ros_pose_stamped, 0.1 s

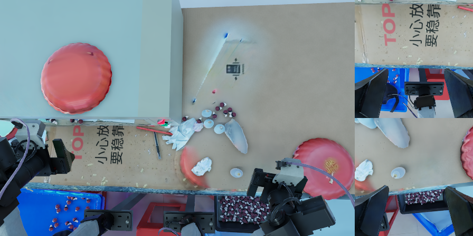R 201 -428 235, 60 -9 -79, -15 -99 -1, 87. L 277 221 314, 47 0 -88, 1 -100 0, 87. Camera 299 -209 987, 13 9 -99, 0 -100 -9
right_pose: {position: {x: 0.2013, y: -0.4277, z: 0.2350}, orientation: {x: 0.944, y: -0.074, z: 0.320, w: 0.020}}
right_gripper: {position: 0.0870}
left_pose: {position: {x: 0.2766, y: 0.2206, z: 0.3138}, orientation: {x: 0.970, y: 0.003, z: 0.244, w: 0.000}}
left_gripper: {position: 0.0870}

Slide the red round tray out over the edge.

right_pose: {position: {x: 0.1953, y: -0.4883, z: 0.2169}, orientation: {x: 0.919, y: -0.042, z: 0.391, w: 0.020}}
